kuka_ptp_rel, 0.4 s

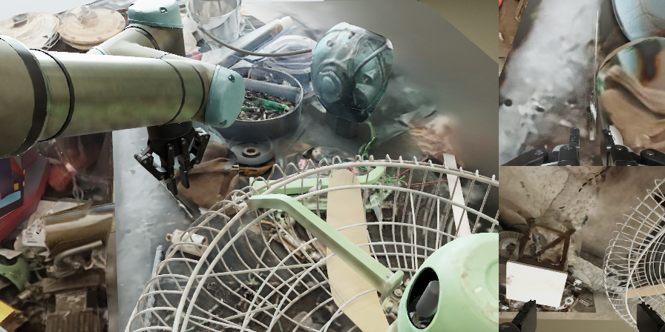R joints 46 -128 111 -94 -71 -42, 368 -356 408, 46 1 -89, -3 100 0, 88. L joints 111 -61 90 -116 -94 118, 554 635 74, -2 -8 -100, 99 -12 -1, 21. Camera 147 -3 745, 51 57 -65, 74 -67 0

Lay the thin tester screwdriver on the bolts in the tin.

L: PTP_REL {A1 -2.56, A2 -0.63, A3 5.19, A4 -5.82, A5 1.60, A6 -1.75}
L: GRIP(20.6)
